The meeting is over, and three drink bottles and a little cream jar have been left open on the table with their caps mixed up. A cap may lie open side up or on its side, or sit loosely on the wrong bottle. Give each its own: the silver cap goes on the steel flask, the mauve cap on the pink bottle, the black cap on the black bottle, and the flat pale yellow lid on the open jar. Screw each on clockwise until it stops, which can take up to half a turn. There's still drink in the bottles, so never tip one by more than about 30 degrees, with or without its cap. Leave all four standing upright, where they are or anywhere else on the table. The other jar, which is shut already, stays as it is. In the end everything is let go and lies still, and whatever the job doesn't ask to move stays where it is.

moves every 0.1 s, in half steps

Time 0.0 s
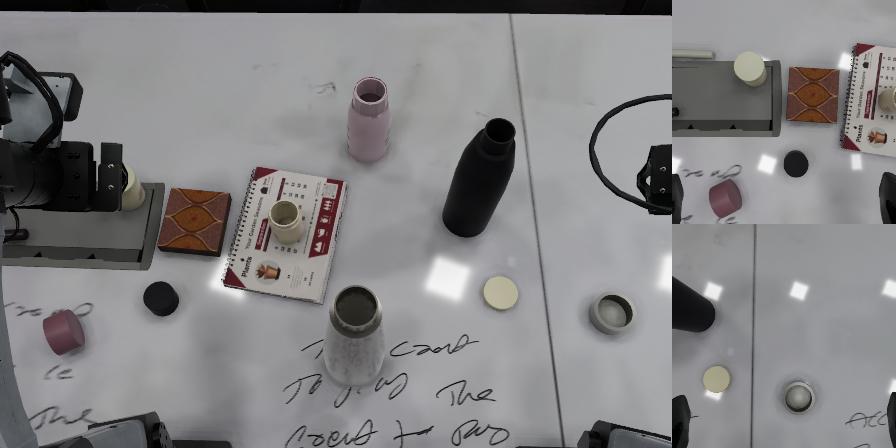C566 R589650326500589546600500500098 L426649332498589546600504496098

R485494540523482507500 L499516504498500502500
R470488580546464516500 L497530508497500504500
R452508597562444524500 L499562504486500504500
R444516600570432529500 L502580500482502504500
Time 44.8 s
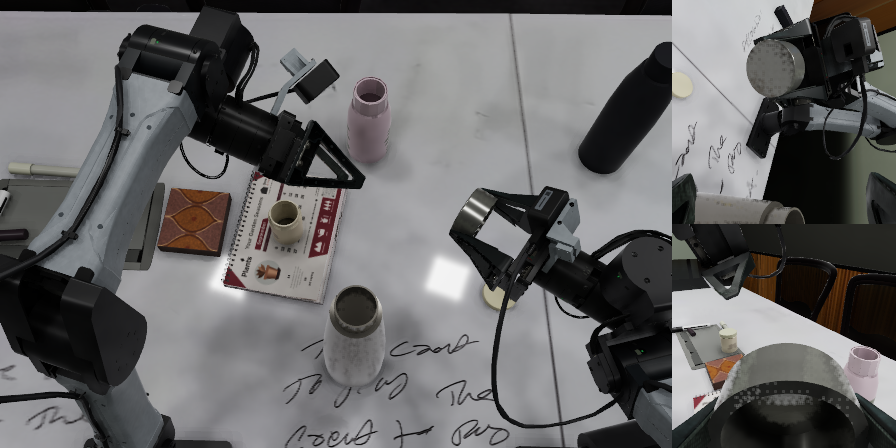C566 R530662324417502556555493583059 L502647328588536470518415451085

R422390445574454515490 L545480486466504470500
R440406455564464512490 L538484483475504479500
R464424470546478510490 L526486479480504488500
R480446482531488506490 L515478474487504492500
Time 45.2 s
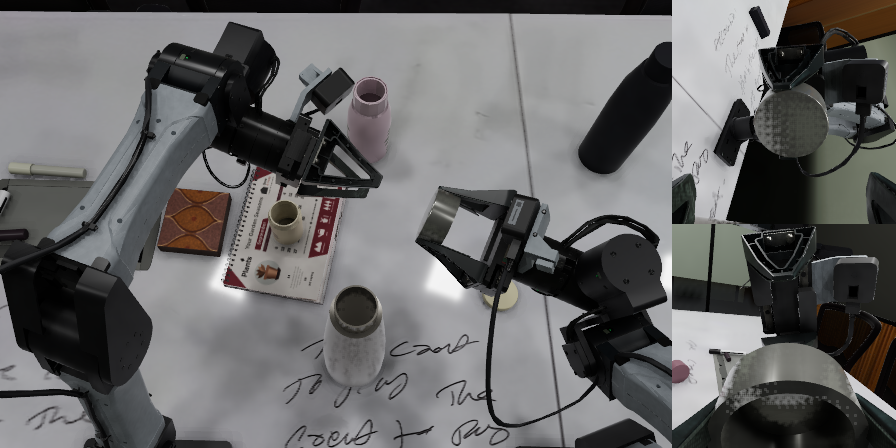C566 R519655320408490538539479589059 L506649327590526466513408463085

R492464487523494505490 L507472475493504493500
R497472490517498504490 L505472477495504493500
R499474492517498504490 L503472479497504492500
R499472490517500504490 L503472479499504492500
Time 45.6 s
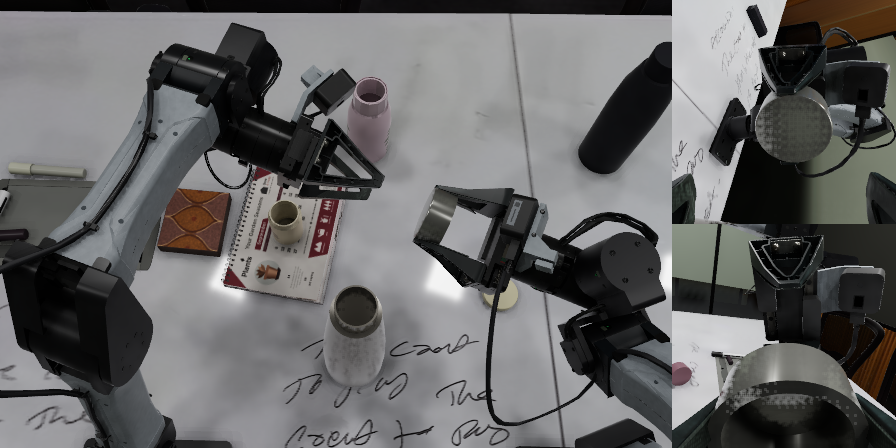C566 R519654320408490537538478590059 L507648327590525465513407465085

R499472490517500504490 L503474479499504492500
R501472492517500504490 L506474481499504492500
R501474494515500504490 L504476483501502492500
R501480496510502503490 L502478488501502494500
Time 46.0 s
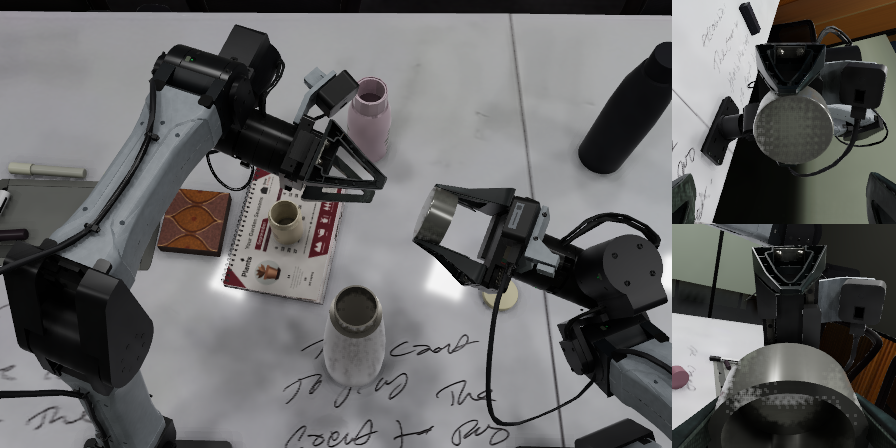C566 R518652319407487535538474589059 L507647325590523464510406466085

R501488496506502501490 L499484492
R502494498 L499492496
hold
R501504504
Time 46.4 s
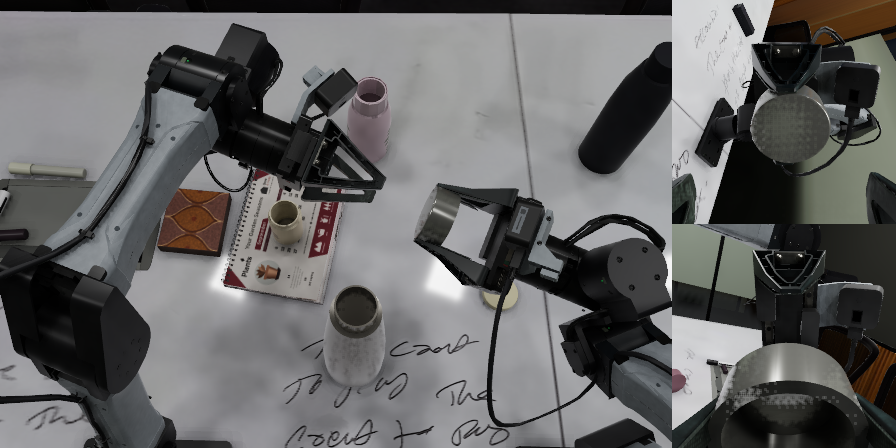C566 R518650318408485535538471588059 L507645324591521464508406466085

R501504504
R501504504
R500504502
R500504502
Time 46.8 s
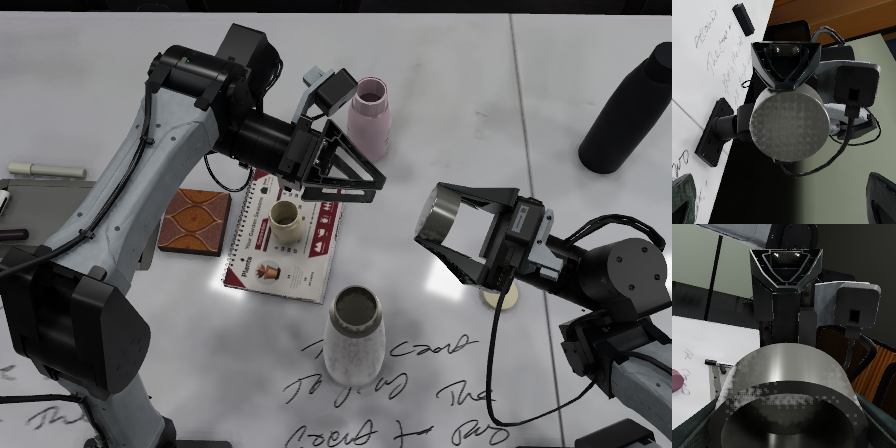C566 R519650319408485536539471588059 L507645324591521464508406466085

R500504502
hold
hold
hold
L521498509512498496500
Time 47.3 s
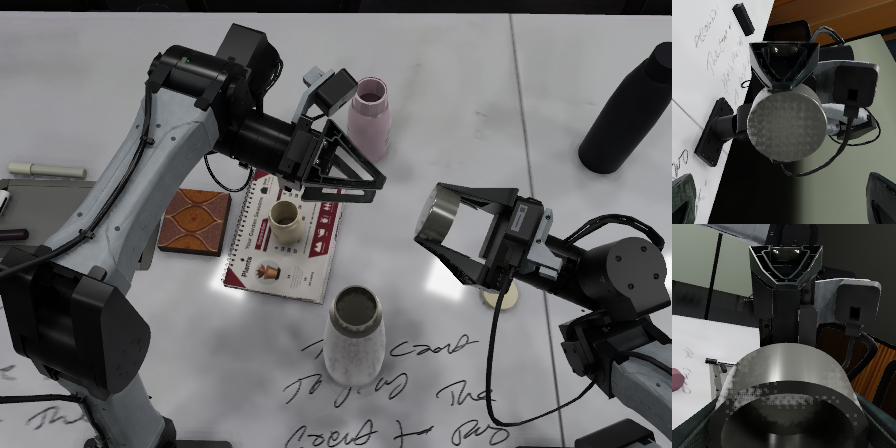C566 R519650319408486536539472588059 L507645324591521464509406466085

L541494519521496493500
L552492510521496493500
L555490503516496496500
L555500501508494499500
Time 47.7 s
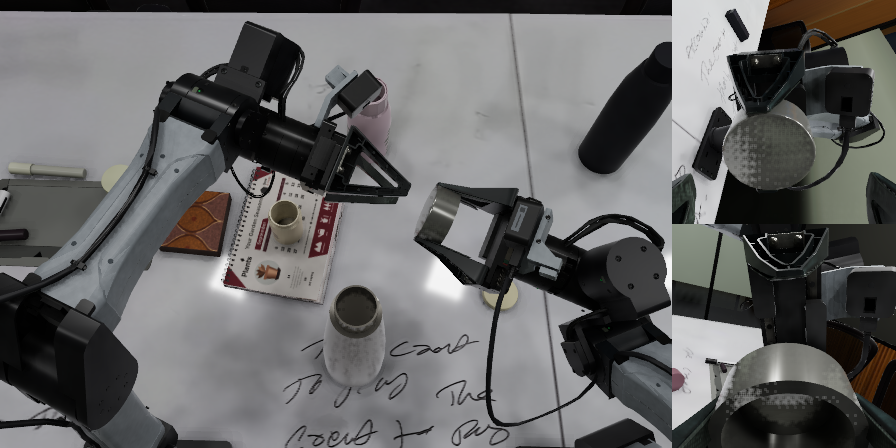C566 R519650319408486536539472588059 L514643321591520464505408460085

L555508501504492501500
L552518497498492502500
L548520496497492504500
L536520495495492505500
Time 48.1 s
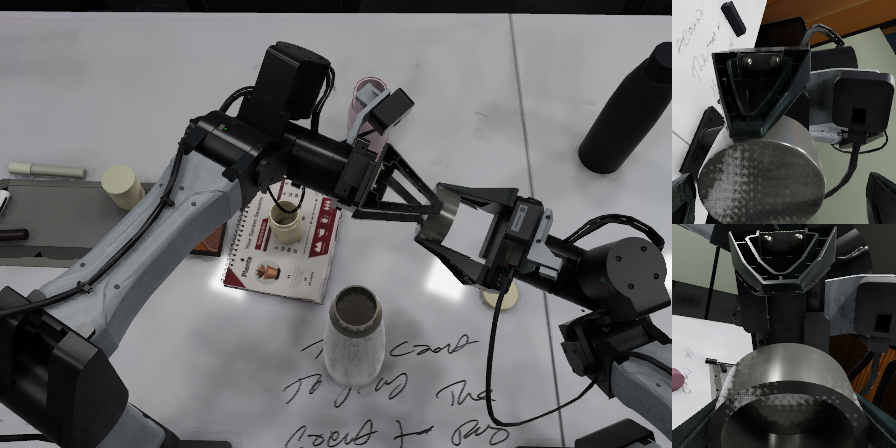C566 R519650319408486536539472588059 L522645317590520462506407464085

L526520495493494507500
L512516502497494504500
L507512509501494504500
L504510514504494501500
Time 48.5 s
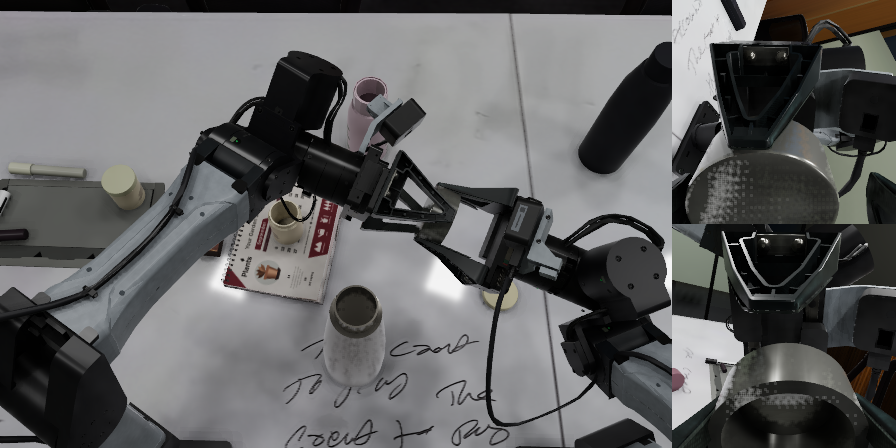C566 R519650319408486536539472588059 L524646315590520461508406468085

L504510512506494501500
L504510512506494501500
L504510512506494501500
L501508510504496501500
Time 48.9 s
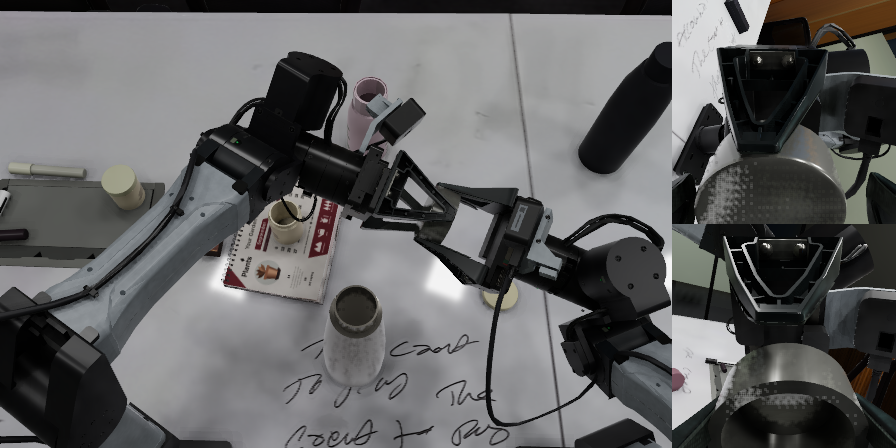C566 R519651319408486536539472588059 L524647316590521463509406467085

L501504506
L501502504502498500460
L501502504502498500460
L500500502502500500460
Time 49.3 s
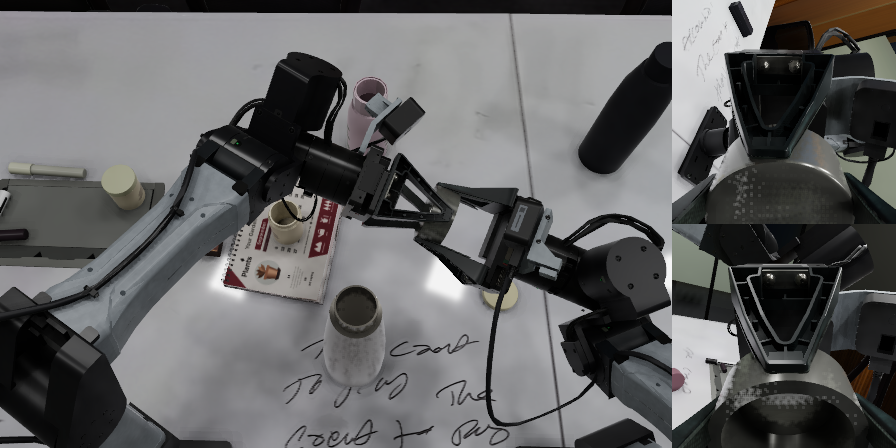C566 R519650319408486536538472588059 L524648317591522464510406466058

L500500500500500500460
L500500500500500500460
L500498500502500500460
hold
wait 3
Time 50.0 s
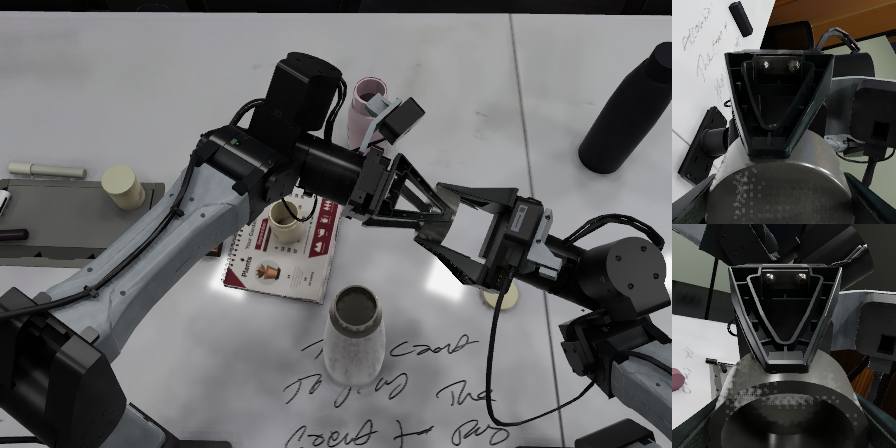C566 R519650319408486536538472588059 L524648317591522464510406466058

R500500500500500500521
R500500500500500500521
R500500500500500500519
hold
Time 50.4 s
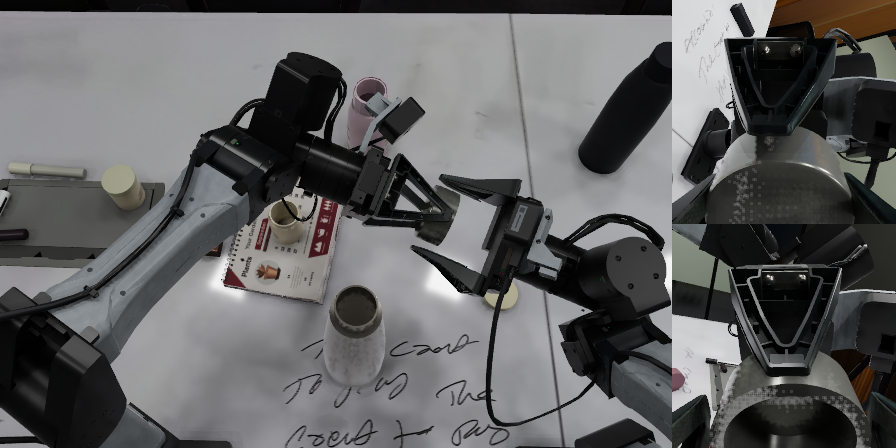C566 R519650319408486536538472588078 L524648317591523465510407465058

hold
hold
R516498486502494502500
R535496473504490503500
R556502465506492501500 L498510500489496507490
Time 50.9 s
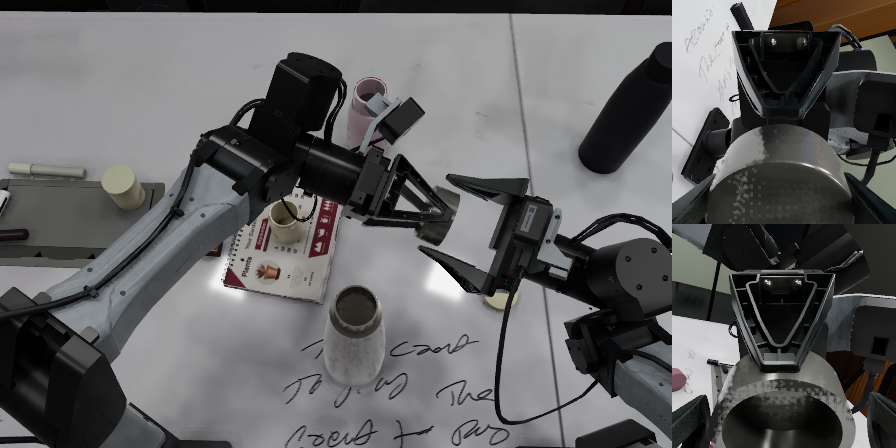C566 R522650318407485535538471588078 L524648317591523465510407466058

R565510455504494501500 L496520501480492517490
R550526453503492496500 L488526498468478532490
R537538457501488490500 L481530496460468547490
R514564464492480485500 L471522492455452560490
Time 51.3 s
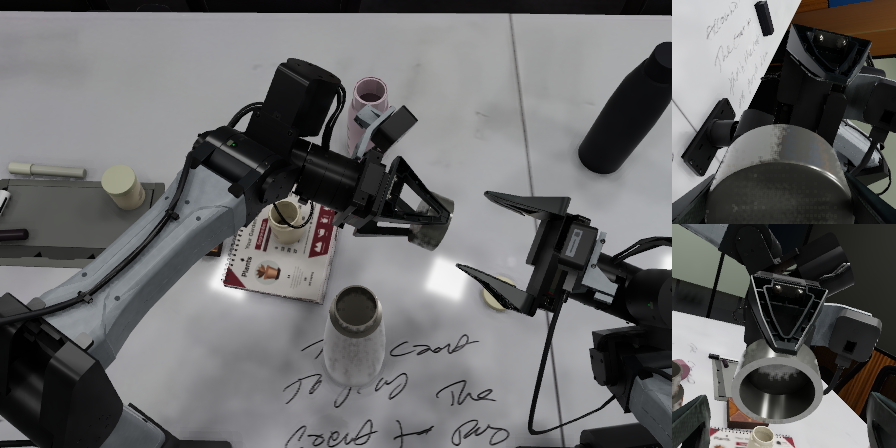C566 R531651313407485533536466587078 L523651317590532470526406479058

R502584467484474482500 L464514486452442569490
R488600467477466481500 L454512486453432573490
R482608468475464479500 L446516487453426577490
R475612463475460481508 L436524488458418578490
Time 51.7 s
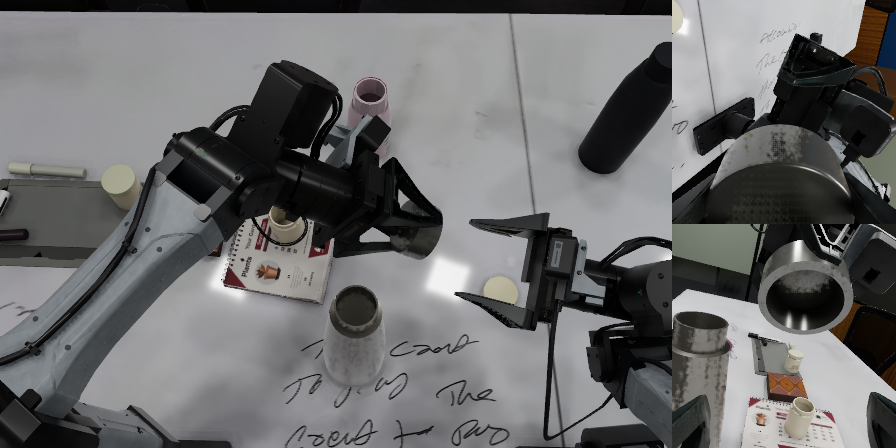C566 R530664310402496519520473594080 L518648313583555487556417507058

R470614457476456483508 L428528489460412580490
R466610454478456489510 L416528491467406577490
R464608454481458490507 L408522492475402576490
R462598458483468492510 L411514495486406566490
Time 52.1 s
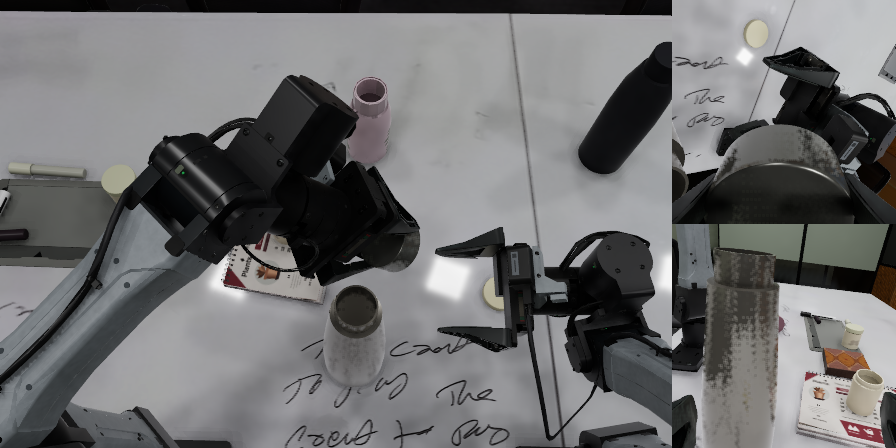C566 R524680306400504499498488599093 L510647310562578507570441539058

R463584462485476494506 L415506499495410557490
R463572466485482496500 L437506508501426542490
R466562468483488496500 L456508516504438532490
R477542475487492496500 L476516521503458522490
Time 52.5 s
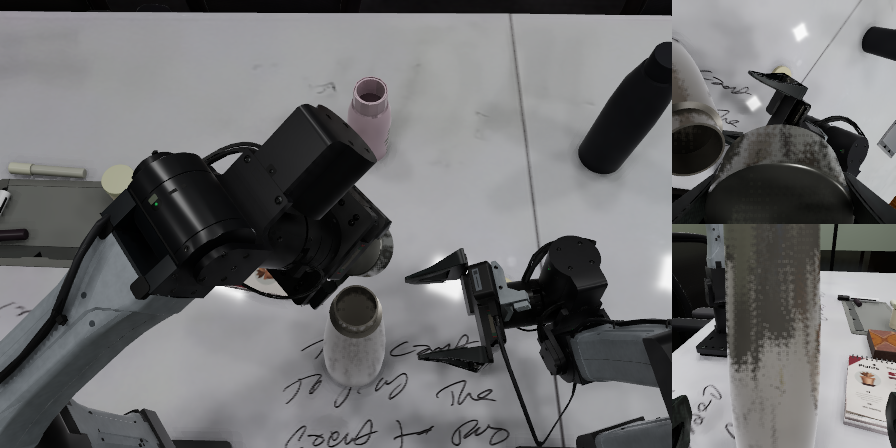C566 R518692301401507487487499599097 L503642307546585525564449558058

R487524479490496497500 L493518523502472514490
R496514486494500497500 L497522521500482512490
R500514488494500497500 L500520516499488510490
R500512488494500497500 L502520512497492508490
